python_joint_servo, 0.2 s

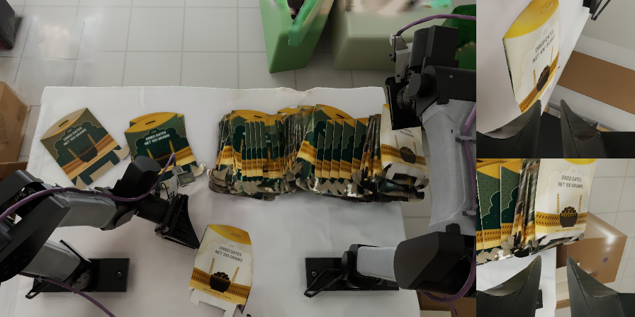R joints -8 84 84 -66 12 -14, 295 -394 223, 37 -26 -89, 1 -96 29, 27. L joints -37 93 17 22 61 -44, 72 54 49, -30 -87 -39, -4 -40 92, 20. Camera -32 -33 898, 34 -2 -94, 0 -100 2
right.servo_j([-0.134, 1.463, 1.460, -1.144, 0.216, -0.249])
right.gripper.move(0.027)
left.servo_j([-0.646, 1.629, 0.303, 0.379, 1.064, -0.776])
left.gripper.move(0.020)

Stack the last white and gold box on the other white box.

right.servo_j([0.024, 1.563, 1.465, -1.159, 0.532, -0.073])
right.gripper.move(0.026)
left.servo_j([-0.562, 1.409, 0.357, 0.036, 1.119, -0.630])
